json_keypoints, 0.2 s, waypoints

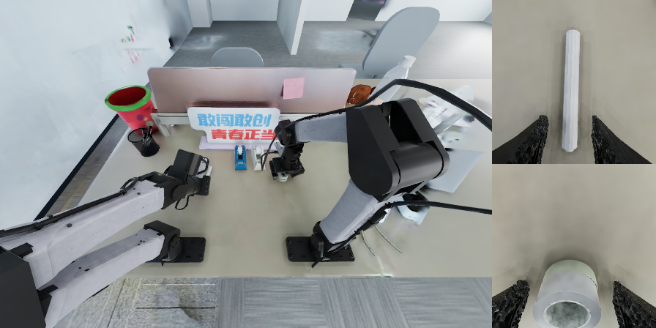R 269 -156 16, -2 0 -100, 13 -99 0, 76. L 226 168 33, 51 -6 -86, -13 -99 -1, 41. Camera -61 2 567, 58 0 -81, 0 -100 0
{"right": {"points": [271.4, -155.7, 136.0, 262.5, -108.8, 16.0, 275.2, -203.8, 16.1]}, "left": {"points": [164.3, 176.1, 135.6, 221.9, 138.1, 32.8, 230.1, 198.5, 33.2]}}

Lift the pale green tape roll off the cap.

{"right": {"points": [273.3, -155.3, 134.4, 266.6, -108.1, 14.4, 278.4, -202.2, 14.3]}, "left": {"points": [164.4, 176.3, 135.8, 222.1, 138.6, 33.0, 230.2, 198.5, 33.3]}}
